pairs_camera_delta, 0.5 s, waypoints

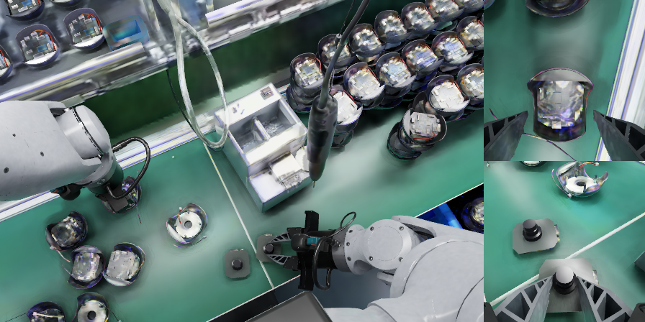R 60 174 765, -73 13 67, 15 -93 35, 21. L -243 56 780, 0 35 94, -56 -78 29, 61. Camera 802, 0 -35 -94

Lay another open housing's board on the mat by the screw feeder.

R: position x=+0 y=-1 z=+0 rotation rx=+0.0 ry=+0.1 rz=+0.1 grip=+12 | L: position x=-1 y=+7 z=+17 rotation rx=-0.1 ry=+0.0 rz=+0.9 grip=-24
